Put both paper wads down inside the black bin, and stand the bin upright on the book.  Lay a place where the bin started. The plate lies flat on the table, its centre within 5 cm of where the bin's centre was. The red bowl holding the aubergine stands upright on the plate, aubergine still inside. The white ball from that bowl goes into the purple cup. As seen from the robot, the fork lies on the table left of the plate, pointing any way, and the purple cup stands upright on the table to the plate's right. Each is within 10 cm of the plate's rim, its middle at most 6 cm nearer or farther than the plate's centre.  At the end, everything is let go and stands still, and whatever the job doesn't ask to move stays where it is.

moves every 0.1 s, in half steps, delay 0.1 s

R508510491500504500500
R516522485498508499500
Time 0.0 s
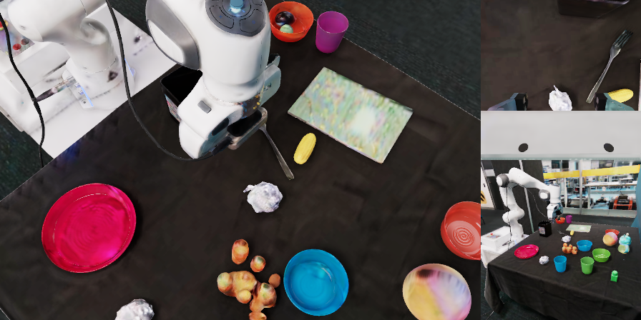C562 R497648344496600505431501428080e415563420

R533540470498514499500
R544554458496520499500
R554562451498524499500
R561564445498524499500
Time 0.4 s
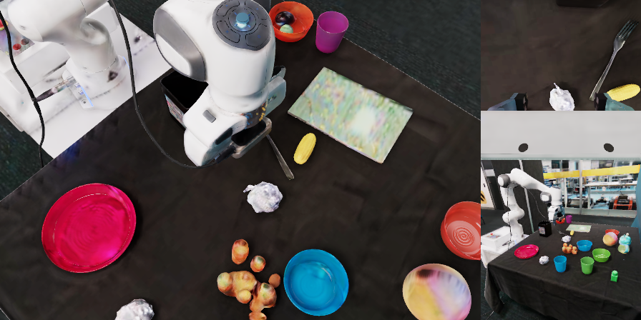C562 R500653342497600504427500432080e419564417

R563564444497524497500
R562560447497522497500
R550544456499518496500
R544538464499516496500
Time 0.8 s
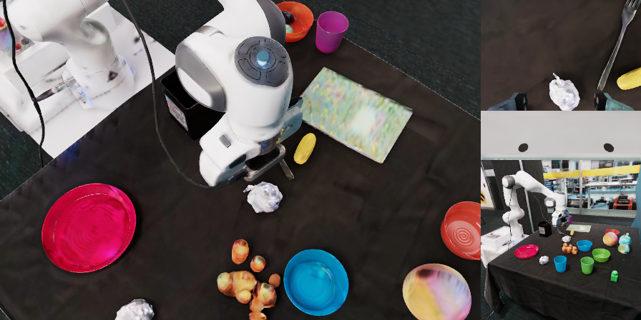C562 R507663335497600502421499439080e427567410

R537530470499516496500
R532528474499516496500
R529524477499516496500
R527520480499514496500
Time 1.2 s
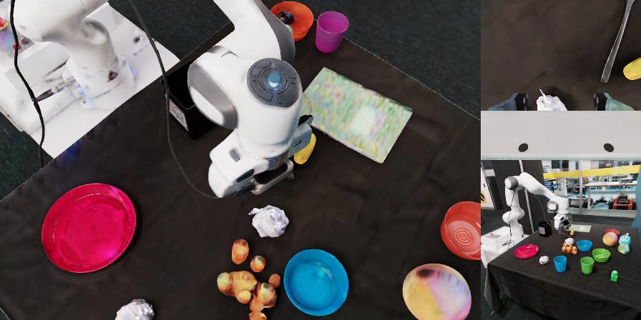C562 R510669332498600501417499444080e432569406

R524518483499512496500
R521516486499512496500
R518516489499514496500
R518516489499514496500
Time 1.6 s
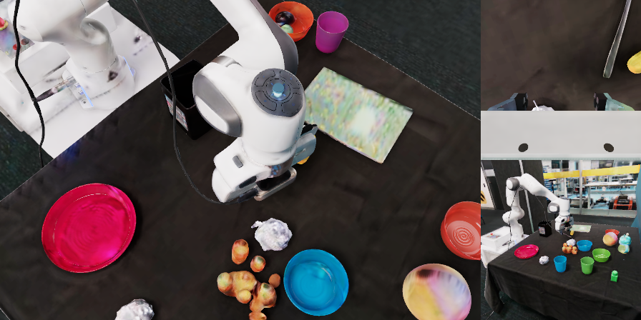C562 R512672330498600501415499448080e435571404

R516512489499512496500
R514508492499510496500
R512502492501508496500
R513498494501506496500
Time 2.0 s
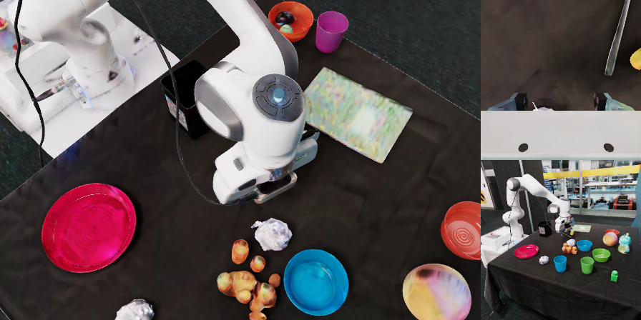C562 R513674329498600500413499451080e436571403

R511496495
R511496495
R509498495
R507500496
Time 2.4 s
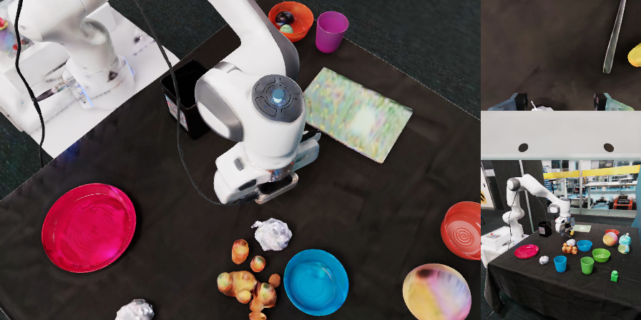C562 R514674329500600500412500453080e436571403

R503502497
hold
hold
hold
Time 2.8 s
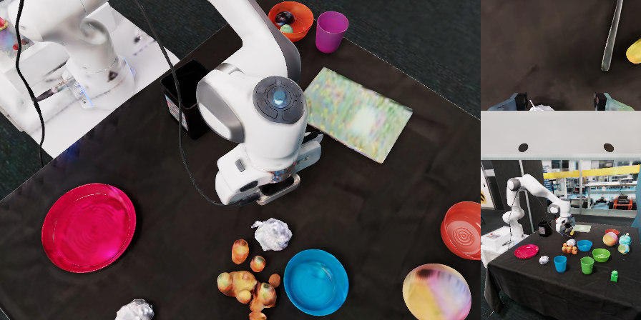C562 R514674329500600501412501453080e436572403

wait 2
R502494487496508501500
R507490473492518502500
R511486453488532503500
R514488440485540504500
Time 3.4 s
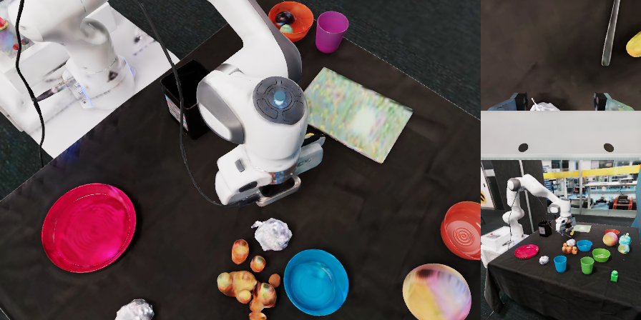C562 R515673327501600499409501459080e437572403

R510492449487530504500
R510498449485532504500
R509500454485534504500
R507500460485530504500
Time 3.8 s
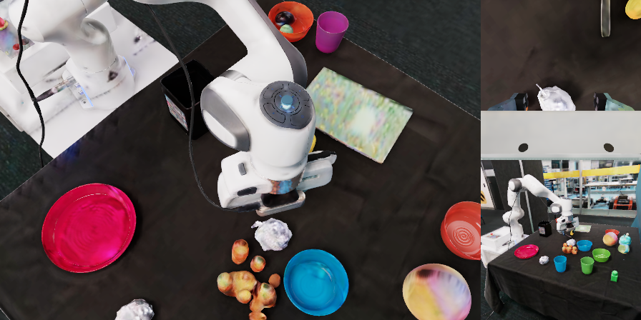C562 R517671320500600494403499476080e439574401

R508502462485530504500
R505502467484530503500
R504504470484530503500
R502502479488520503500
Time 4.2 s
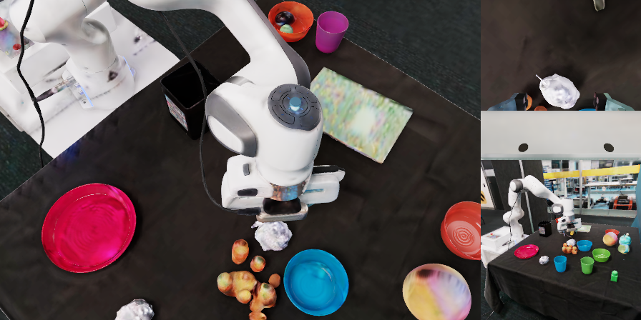C562 R518671315499599488400498493080e441575400

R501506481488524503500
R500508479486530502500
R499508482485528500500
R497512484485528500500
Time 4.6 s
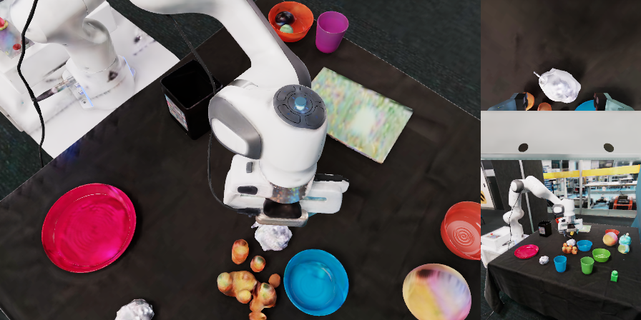C562 R519672313498599483400499507080e443576400

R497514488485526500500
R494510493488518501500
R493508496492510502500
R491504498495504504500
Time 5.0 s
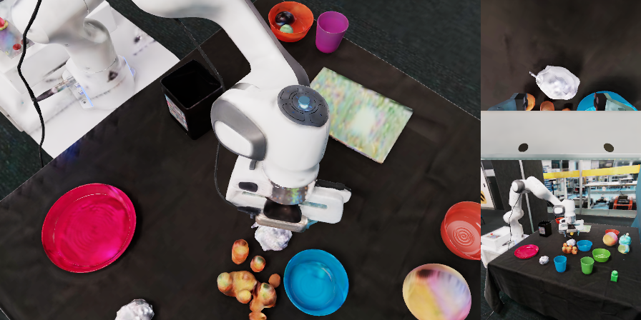C562 R520673311497598479402501520080e444577400

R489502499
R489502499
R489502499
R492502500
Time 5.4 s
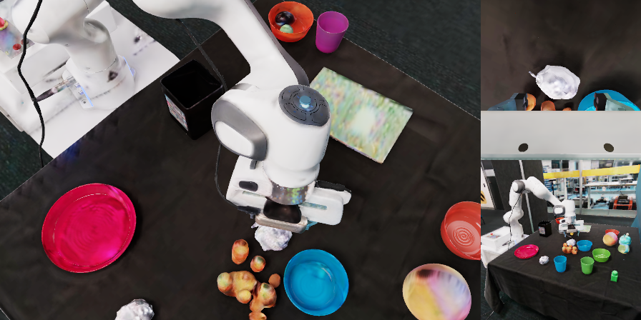C562 R520674311496597478402501521080e445577400

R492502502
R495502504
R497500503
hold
